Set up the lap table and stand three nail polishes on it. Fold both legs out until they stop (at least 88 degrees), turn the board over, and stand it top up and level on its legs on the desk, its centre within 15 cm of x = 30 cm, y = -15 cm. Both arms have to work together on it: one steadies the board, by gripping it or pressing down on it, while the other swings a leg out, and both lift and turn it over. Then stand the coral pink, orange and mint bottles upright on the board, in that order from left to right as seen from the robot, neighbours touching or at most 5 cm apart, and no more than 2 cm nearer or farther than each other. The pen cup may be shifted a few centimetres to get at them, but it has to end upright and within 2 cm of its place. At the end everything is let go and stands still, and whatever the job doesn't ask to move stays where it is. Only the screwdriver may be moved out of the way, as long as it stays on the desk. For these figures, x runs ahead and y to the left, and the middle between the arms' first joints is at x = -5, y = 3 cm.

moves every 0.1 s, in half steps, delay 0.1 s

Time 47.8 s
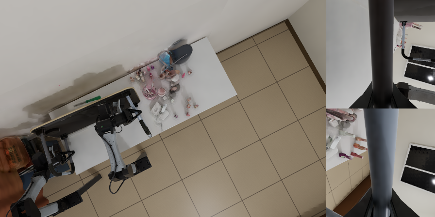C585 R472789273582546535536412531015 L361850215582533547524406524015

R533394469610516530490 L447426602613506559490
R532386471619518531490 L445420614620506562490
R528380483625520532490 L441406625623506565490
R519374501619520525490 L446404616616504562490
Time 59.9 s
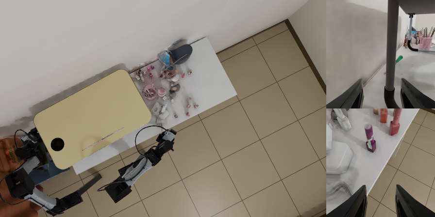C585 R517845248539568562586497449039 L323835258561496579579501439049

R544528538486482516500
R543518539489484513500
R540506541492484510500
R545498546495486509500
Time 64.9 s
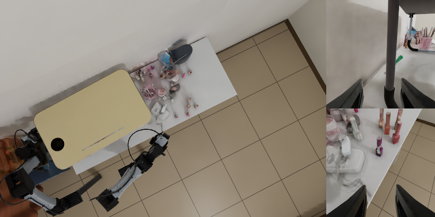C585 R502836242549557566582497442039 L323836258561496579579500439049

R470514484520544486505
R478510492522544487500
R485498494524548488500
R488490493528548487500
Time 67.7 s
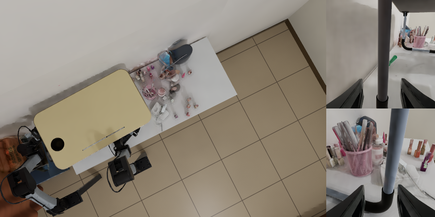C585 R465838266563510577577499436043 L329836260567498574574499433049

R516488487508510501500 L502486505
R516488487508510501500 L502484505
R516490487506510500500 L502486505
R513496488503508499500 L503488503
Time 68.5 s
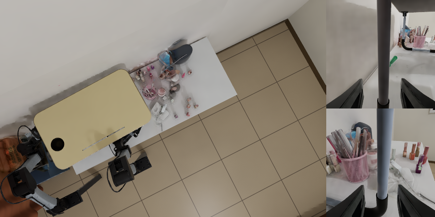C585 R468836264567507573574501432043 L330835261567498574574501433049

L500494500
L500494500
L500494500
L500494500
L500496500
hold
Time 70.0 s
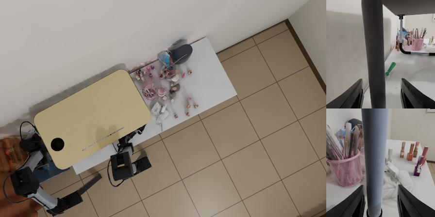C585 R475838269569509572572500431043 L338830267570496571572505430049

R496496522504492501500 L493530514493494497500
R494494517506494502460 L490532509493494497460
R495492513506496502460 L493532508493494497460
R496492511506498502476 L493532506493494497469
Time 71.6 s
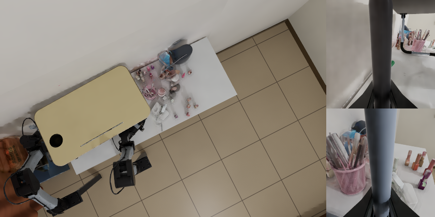C585 R477832274564511576577491436015 L339832270569503573572490432015

R521460501525508503490 L479434488526498512490
R519478501524510505490 L479450488526498512490
R520492499526510505490 L480464486526498512490
R518496496523510506490 L480468486526498512490
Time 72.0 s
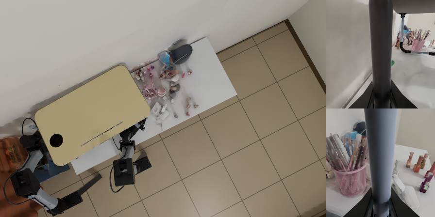C585 R477833276564509577577492437015 L339831269569503573573491432015

R516498491519510505490 L479478488524498509490
R516500487518510504490 L479488488521498508490
R514504484515510506490 L479494488519498507490
R514506484513510505490 L478502490517498506490
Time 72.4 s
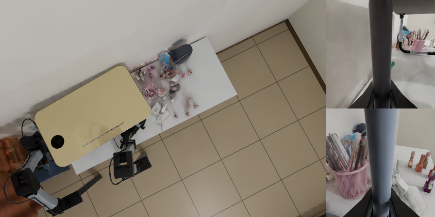C585 R478835277564506577577496436015 L339831269569500572572496431015

R513504483509508503490 L478506490512498507490
R513506483507508503490 L478512492511496506490
R513508483507508503490 L477518494509496505490
R512510485506508502490 L477524494507496505490
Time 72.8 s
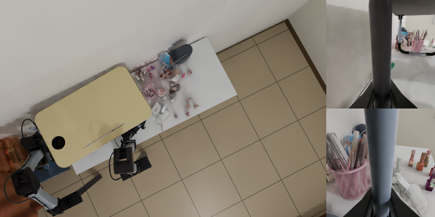C585 R478836277564504576577498436015 L339830269570498572572498430015

R512508485504508501490 L477524494505496504490
R511504483502508501490 L476524495503494503490
R511502483502508501490 L476526495503494503490
R510502485500508500490 L476526495501494503490
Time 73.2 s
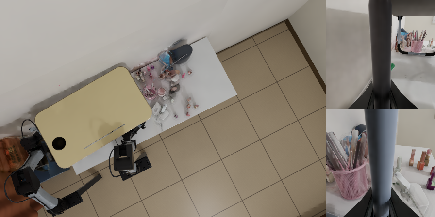C585 R478837277564504576576499435015 L339830268570497571571500430015

R510502485500508500490 L476526495501494503490
R511502483500508500490 L475526497500494504490
R510502485500508500490 L475526497500494504490
R509500486500506500490 L475526497500494504490
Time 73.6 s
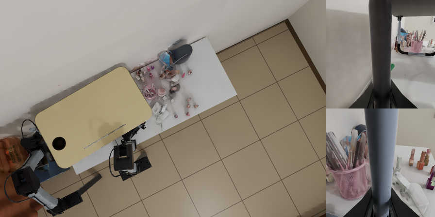C585 R478837276565504576576500435015 L339830268571497571571500429015

R509500488500506500490 L475526497500494504490
R508500490 L475526497501492503490
R507500492 L475526497501492503490
R506498496 L475526499499492502490
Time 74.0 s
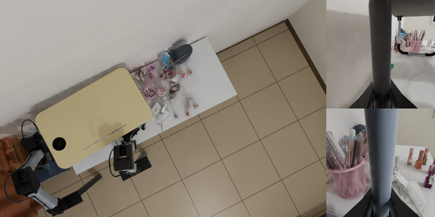C585 R479838275565504576576500435015 L339830268571496570570501429015

R505498498 L475526499499492504490
R505498498 L475526499499492504490
R505498498 L475526499499492504490
R505498498 L473526498499492504490
R505498498 L475526499499492504490
R505498498 L475526499499492504490
R505498498 L475526499499492504490
R504498500 L475526499499492504490
L475526499499492504490
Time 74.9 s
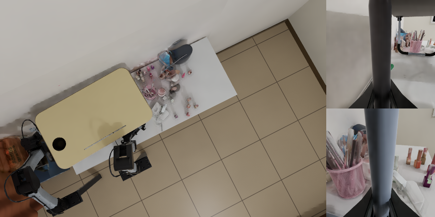C585 R479838275566504575575500434015 L339830268571496570570501429015

L475526499499492504490
L475526499499492504490
L475526499499492504490
R499480502 L473496498499492504490
R500462500 L473466498499492504490
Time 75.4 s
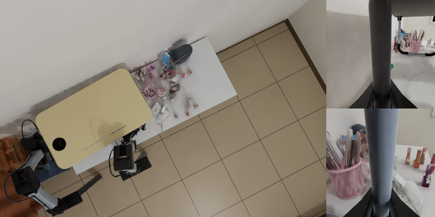C585 R479838275567504574574500433015 L339830268571496570570501429015

R496446499499500502490 L469450493499492504490
R494436498 L464432487502492505490
R490442498507498509490 L458422480510492508490
R484446503513496516490 L453410476518492509490
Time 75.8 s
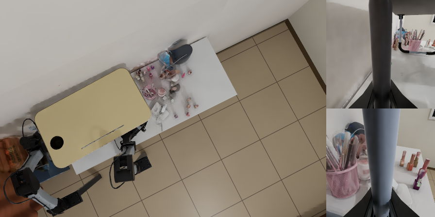C585 R480833272569509572573489432015 L339831267571502570570491429015

R482454508519496518490 L453406476522490510490
R481460512525496520490 L451406477526490512490
R483466517527496519490 L453408483529490513490
R487470519529496519490 L458410487529492513490
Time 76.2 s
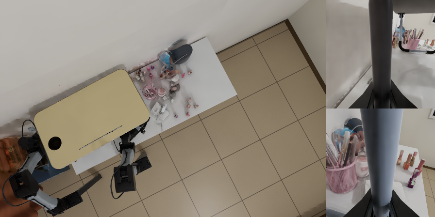C585 R479832270568513572573487433015 L338832265571504570570488429015

R489486519530496517490 L459426489530492511490
R489498519530496517490 L459440489530490511490
R489504519530496517490 L459446489530490511490
R488508515528496517490 L459456491528490510490
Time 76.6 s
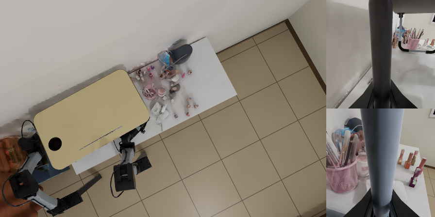C585 R479833271568512572573489433015 L338831265571502570570491429015

R489508511524496515490 L460464494524492509490
R490508509523496513490 L459470495521490508490
R490508509519496511490 L459478495519490507490
R490504509517496511490 L458480497517490506490
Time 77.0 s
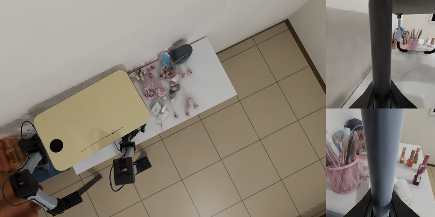C585 R479835271568510572573494432015 L338831264572500569569496428015

R491506507515496510490 L458486497513488505490
R489510507514496509490 L458492499511488504490
R489512507514496509490 L458498499511488504490
R489510507512496509490 L458498499509488503490
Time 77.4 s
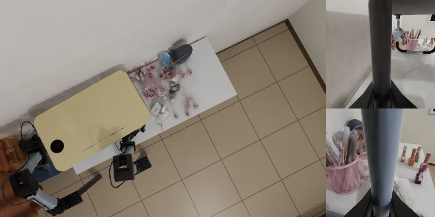C585 R479837272568509573573496432015 L338830264573499569569498427015

R490506505510496508490 L457498501507488503490
R490504503508496507490 L457500501506486502490
R490504503508496507490 L457500501506486502490
R490504503508494507490 L457500501506486502490
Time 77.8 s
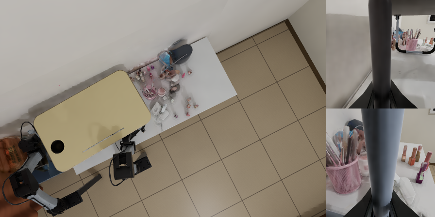C585 R479837272568509573573497432015 L338830264573498568568499427015

R490504503508494507490 L457500501506486502490
R490504505508496507490 L456500503506486502490
R490502505508496507490 L456500503506486502490
R491500507507494505490 L456500503504486501490
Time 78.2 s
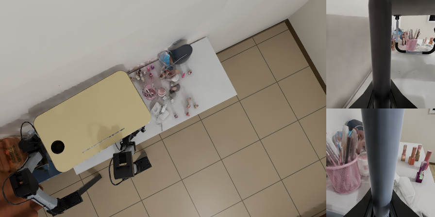C585 R479838272568509572573498431015 L338830263573498568568500427015

R491498507505494504490 L456500503504486501490
R491498507505494504490 L456502505502486501490
R491496507505494504490 L457502505502486501490
R491496507505494504490 L457502505502486501490
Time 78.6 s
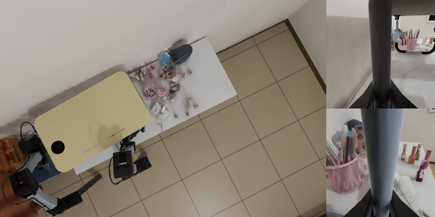C585 R479838271569509572573499431015 L338830263573498568568501427015

R500500500500500500490 L500500500500500500490
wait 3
R500500500500500500518 L496500500500498500518
R500500500500500500518 L496500500500498500518
R500500500500500500515 L496500500500500500515
R497508501 L507492498
R497512501492498499500 L513486499498504495500
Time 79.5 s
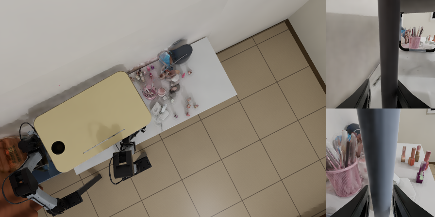C585 R479836271569507572572502431031 L336832264571498570570503429031

R497512501492498499500 L511486498498504495500
R497512501492498499514 L511486498497504497518
R497510501494498500514 L510488497499504497518
R497506501496498499509 L507488498501504498510
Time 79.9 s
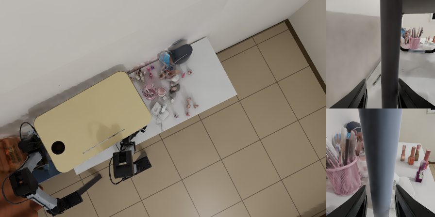C585 R479838271569508572572500431045 L336832264571498570570501429049

L505488498
L505488498
L505488498
R479504482 L487492482505494504500
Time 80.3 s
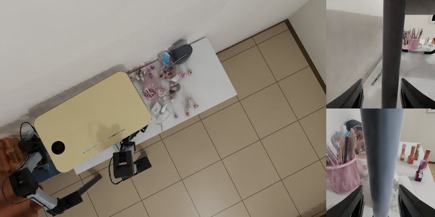C585 R479838271569509572572499431045 L336832264572498570570498428049

R460510459 L470498465505488504500
R451522437495502502500 L454504451503482503500
R460526423492508505500 L440502448505478504500
R485526431488514508500 L432500449507474505500
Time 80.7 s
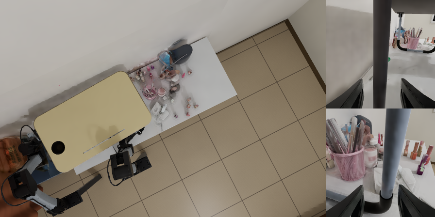C585 R470840265565511575576497435045 L332834257568499573573496432049

R503538435482516508500 L433500450509474505500
R517552442471514509500 L455494466509480505500
R522562442466512506500 L472490483509488505500
R524558447462508509500 L486486497509492505500
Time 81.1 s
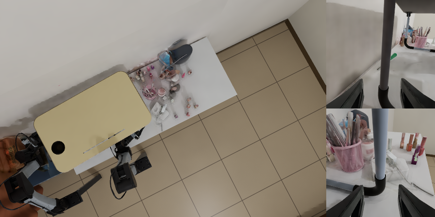C585 R470842259567519571573498432045 L325835251562499579579497438049

R522556453460504511500 L492488499507494505500
R518554462455494513500 L492490499505494504500
R512556468449484515500 L492492499505496504500
R516552470448476519500 L494494498503496503500
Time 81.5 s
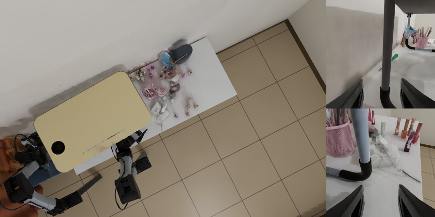C585 R473847254565535567574492433045 L325834251561498579579499439049

R518546468449468522500 L494498498
R528528470461468524500 L494500498
R532516471469468525500 L496500500
R533502487475466521500
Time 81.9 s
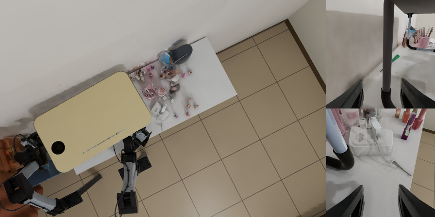C585 R481849248555552565579493439045 L324833251560498580580501440049

R529488502477460517500
R534478519480458514494
R542476526482456515494
R523488524485462512495
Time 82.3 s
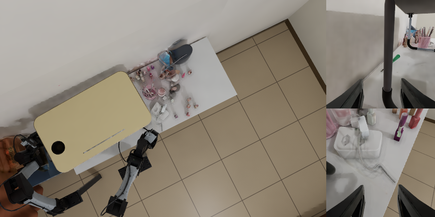C585 R492845247545562564584495446040 L324833251560498580580501440049

R525490524489468511500
R531490524492474510500
R559478524492484510500
R554478520495488507500
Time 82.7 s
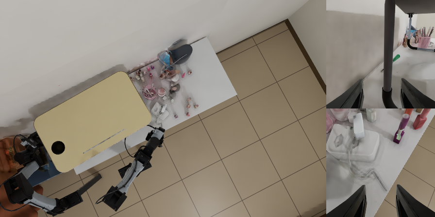C585 R501845249536569563588497453040 L324833251560498580580501440049

R552480526496488505500
R553488528495488507500
R567490531495490509500
R552490526498490506500
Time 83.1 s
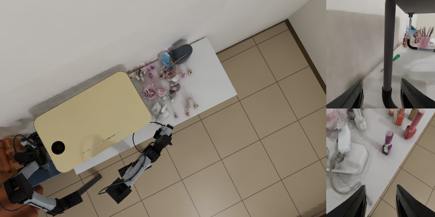C585 R512842253532572561589498455040 L324833251560498580580500440049

R551488530499490504500
R551490534499492504500
R568490542498494506500
R554492533499494504500
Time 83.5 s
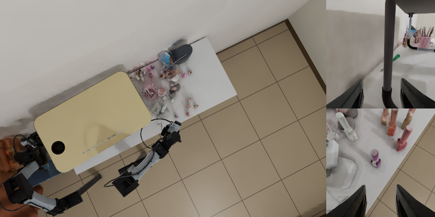C585 R522840259530573562590499457040 L324833251560498580580500440049

R551496536499494504500
R549500540499492504500
R558502545499494504500
R543504533499494504500
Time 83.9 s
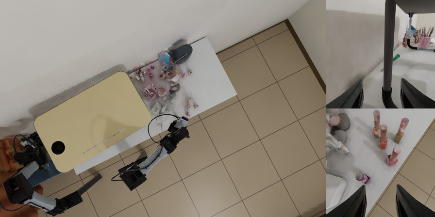C585 R532838265530573562591498458040 L324833251560498580580500440049

R533510527498494506500
R524514526498494506500
R526518527498494506500
R523518524498494506500
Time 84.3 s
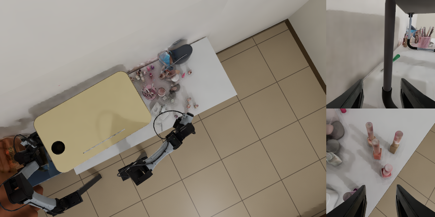C585 R538839270529573562592498460040 L324833251560498580580500440049

R518516520498494506500
R517514517498496506500
R513514516498496506500
R512514513498496506500
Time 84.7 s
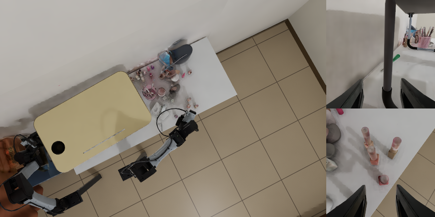C585 R541839273527574562592499461040 L324833251560498580580500440049

R510516512498496506500
R510514512498496506500
R507514509500496506500
R504514506500496506500
